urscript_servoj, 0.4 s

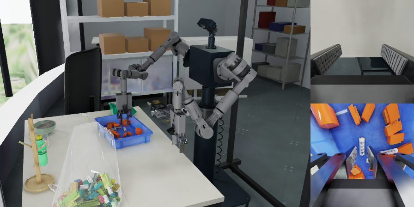R joints -31 100 77 -58 23 106 -47, 506 -67 51, 1 0 -100, 100 -9 1, 24. L joints 44 93 -100 -108 -22 151 -28, 364 439 104, -3 0 -100, 1 -100 0, 81. Camera 935 1678 837, -32 -88 -34, -94 34 0
servoj([-0.5487, 1.7428, 1.3495, -1.0125, 0.3991, 1.8458, -0.8267]) # right
rq_move(178) # right
servoj([0.7687, 1.6148, -1.7405, -1.8885, -0.3773, 2.6290, -0.4830]) # left
rq_move(0) # left

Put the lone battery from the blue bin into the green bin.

servoj([-0.5526, 1.7485, 1.2864, -0.9348, 0.4320, 1.7529, -0.8124]) # right
rq_move(172) # right
